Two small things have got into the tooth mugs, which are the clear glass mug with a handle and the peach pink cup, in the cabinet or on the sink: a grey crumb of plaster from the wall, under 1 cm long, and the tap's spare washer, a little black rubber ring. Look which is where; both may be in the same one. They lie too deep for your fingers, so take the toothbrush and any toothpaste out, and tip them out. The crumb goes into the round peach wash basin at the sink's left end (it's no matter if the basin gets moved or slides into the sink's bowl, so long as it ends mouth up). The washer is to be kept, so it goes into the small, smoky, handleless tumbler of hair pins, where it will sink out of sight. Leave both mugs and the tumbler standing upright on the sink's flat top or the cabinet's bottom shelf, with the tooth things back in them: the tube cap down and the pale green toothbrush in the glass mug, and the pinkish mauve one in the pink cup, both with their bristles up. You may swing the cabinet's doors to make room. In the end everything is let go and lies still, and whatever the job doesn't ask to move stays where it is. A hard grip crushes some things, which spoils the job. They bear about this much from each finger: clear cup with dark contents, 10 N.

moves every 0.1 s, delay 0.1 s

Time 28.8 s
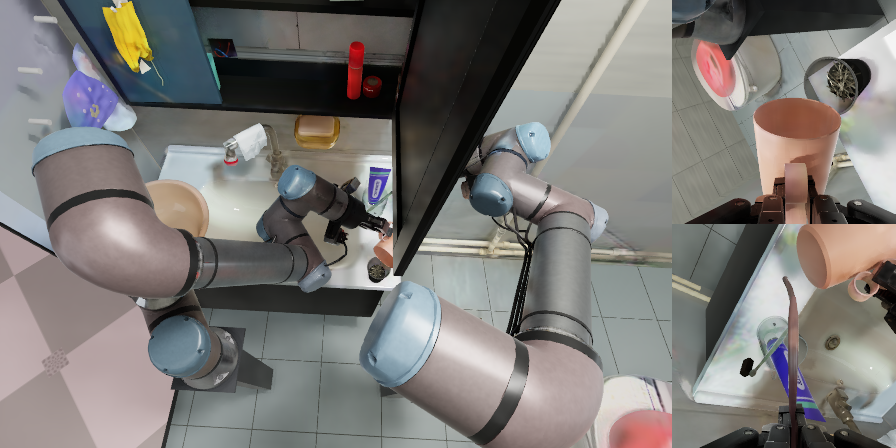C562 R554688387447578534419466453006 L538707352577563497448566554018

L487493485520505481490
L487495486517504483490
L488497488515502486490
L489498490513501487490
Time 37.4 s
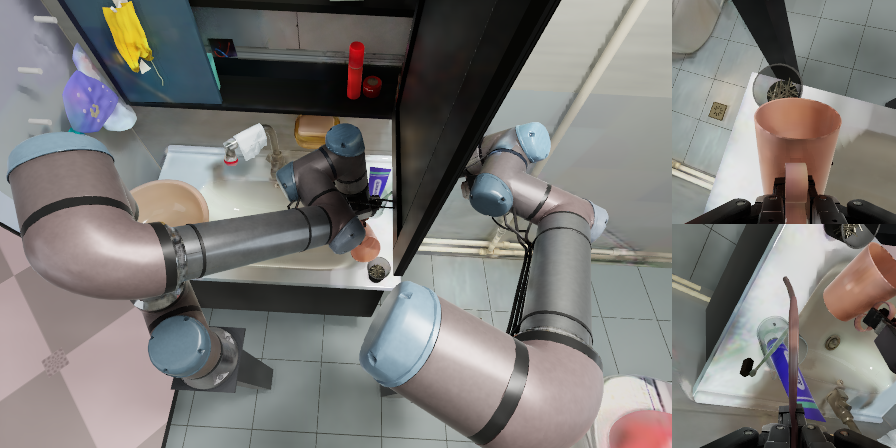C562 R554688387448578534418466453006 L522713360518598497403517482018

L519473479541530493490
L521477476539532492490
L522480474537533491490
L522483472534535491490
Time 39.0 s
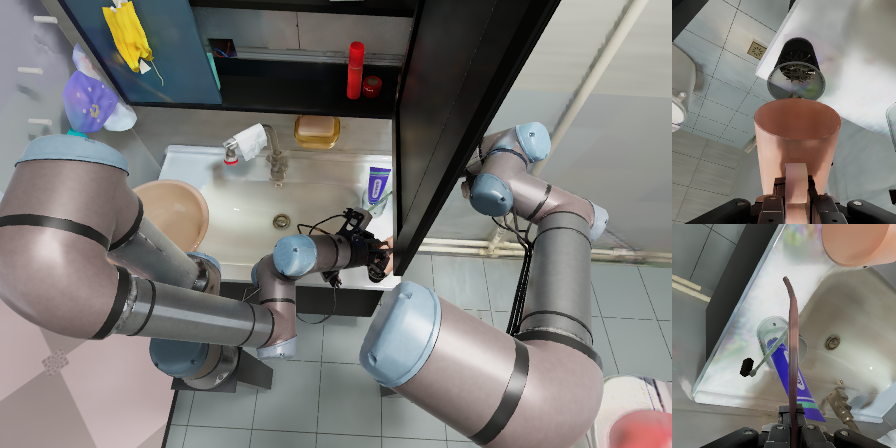C562 R554688387448578534418466453006 L537703339573561532455507589018

L489502492509511485490
L487502493507508484490
L486503494507507483490
L484503495506505482490
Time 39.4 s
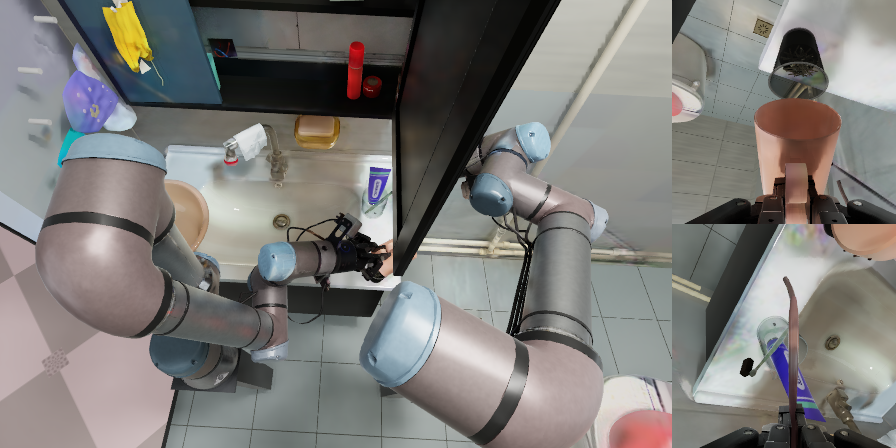C562 R554688387448578534418466453006 L535703336583549528465505594018

L483503495505504482490
L483503495505502482490
L483503496504502483490
L487503497503501487490
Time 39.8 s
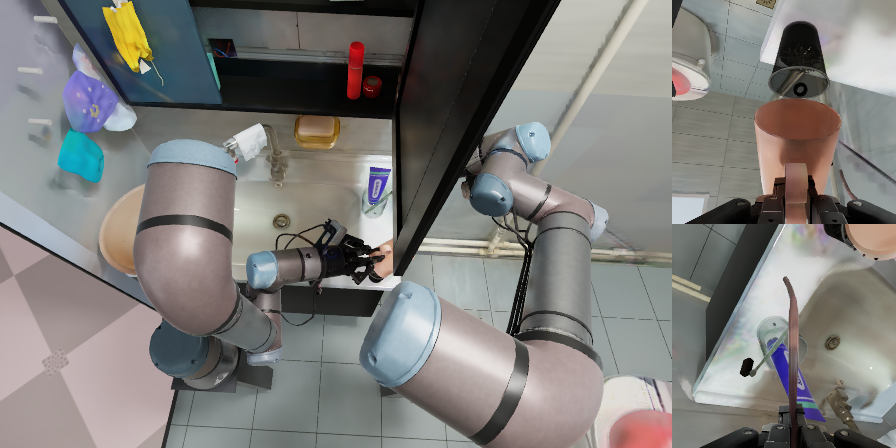C562 R554688387448578534418466453006 L532704335591533527469505595018

L491502498502501491490
L494501498501501495490
L497501498
L498500499
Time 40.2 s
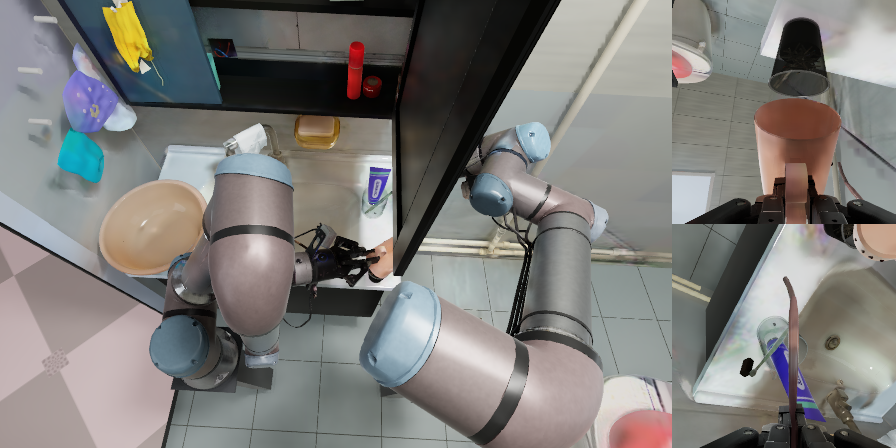C562 R554688387448578534418466453006 L530705335593525527471506595018

hold
hold
hold
hold
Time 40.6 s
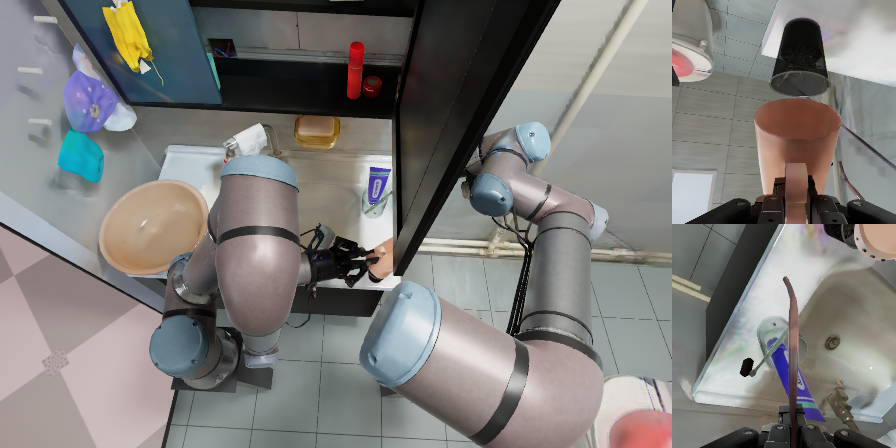C562 R554688387448578534418466453006 L529705335593525527471506595018

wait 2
L501497507489497501490
L502494514477495502490
L504491526460491504490
L506489534445488506490
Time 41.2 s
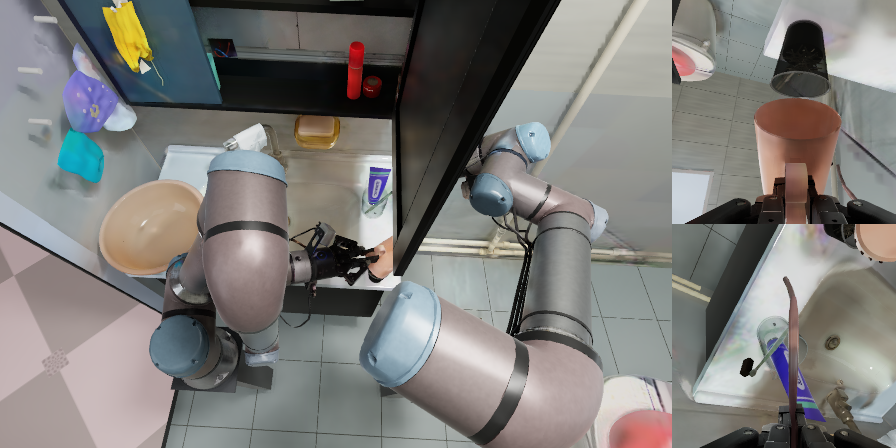C562 R554688387448578534418466453006 L530704337592529526469516594018

L506491541434483507490
L505493544428480507490
L503499543426475507490
L502505542426471507490
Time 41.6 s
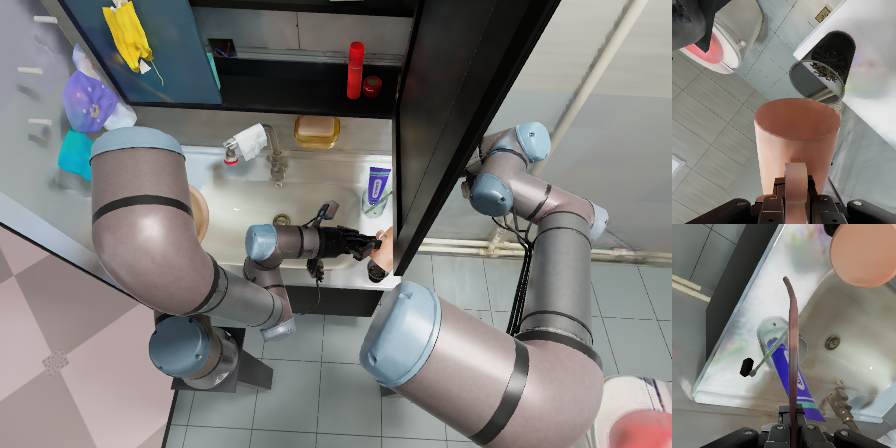C562 R554688387448578534418466453006 L531703346587546517455559567018

L501513538427468507490
L500520536428466506490
L498527531429464505490
L497533528430463503490
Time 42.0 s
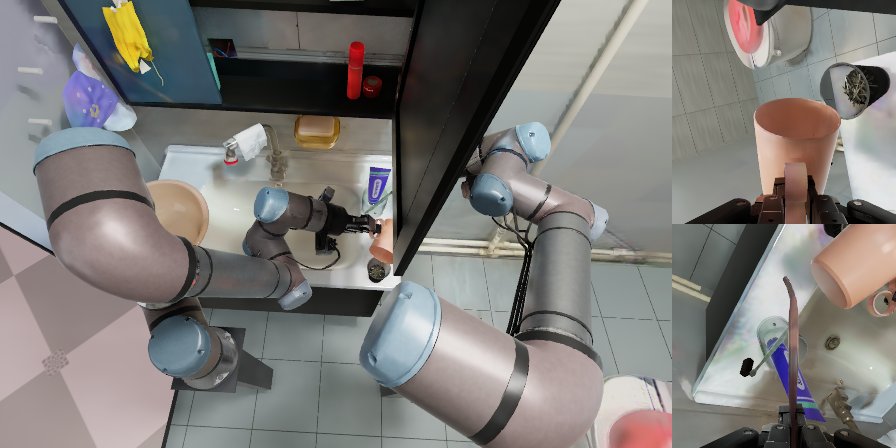C562 R554688387448578534418466453006 L531707355581558507442581508018

L496538523431462501490
L496542519432462500490
L496544514431463498490
L496546511431463497490
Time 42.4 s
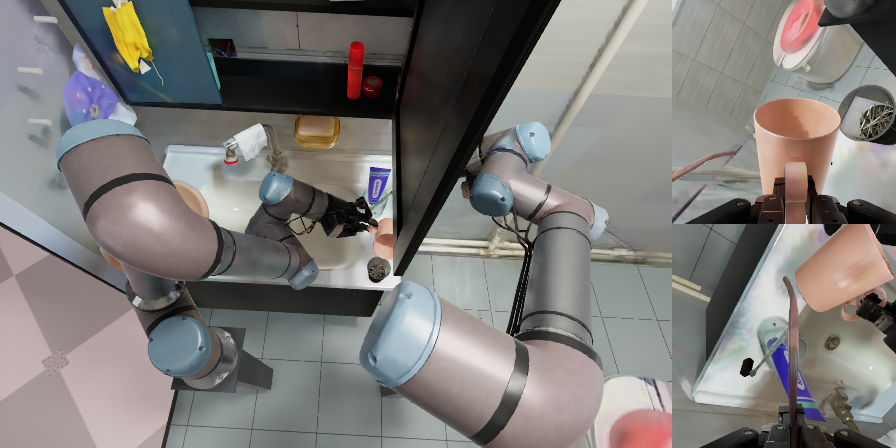C562 R554688387448578534418466453006 L530716361580560498449567445018

L496546507431465496490
L496546504432467495490
L496543501440472495490
L497540499448477496490
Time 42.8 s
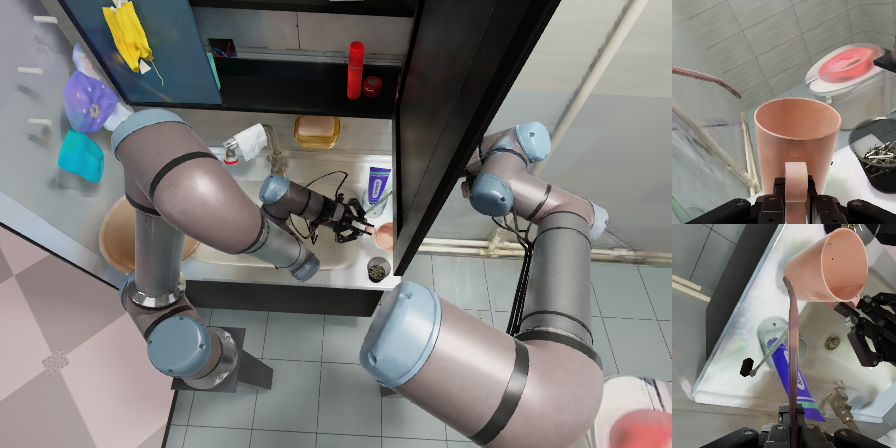C562 R554688387448578534418466453006 L529727362585553490474525407018

L497533498464485497490
L498527498477491498490
L499517499489496499490
L500510500497499500490
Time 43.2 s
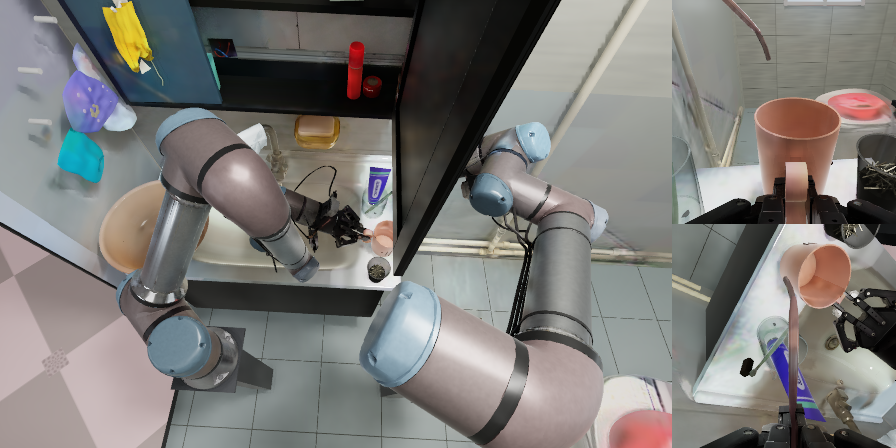C562 R554688387448578534418466453006 L529734362587547486485498401018

L500505500
L501502500
hold
hold
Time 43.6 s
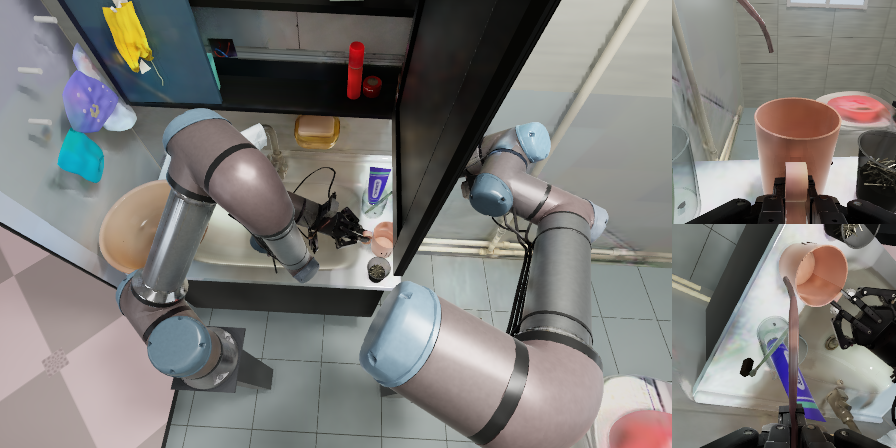C562 R554688387448578534418466453006 L529735362587547486486497401018

hold
L501501500500500500523
L500500500500500500523
L500500500500500500523
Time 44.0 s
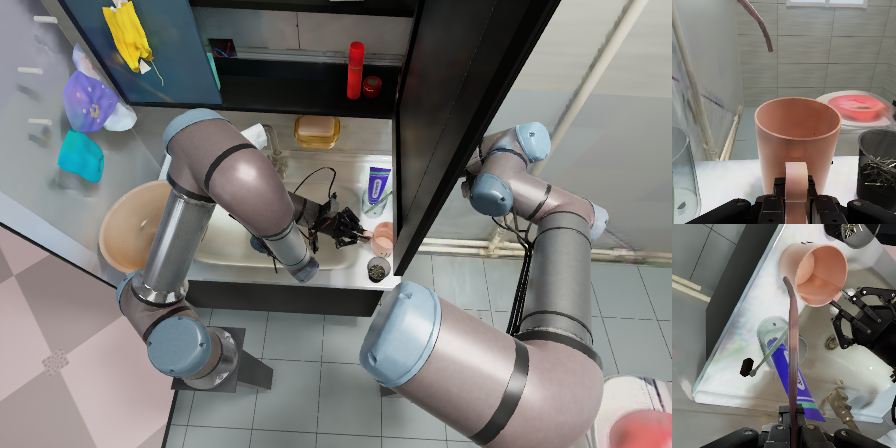C562 R554688387448578534418466453006 L529736362587547486486497401018

L500500500500500500523
L492494502500500500518
L484487504
L477475509501499504500
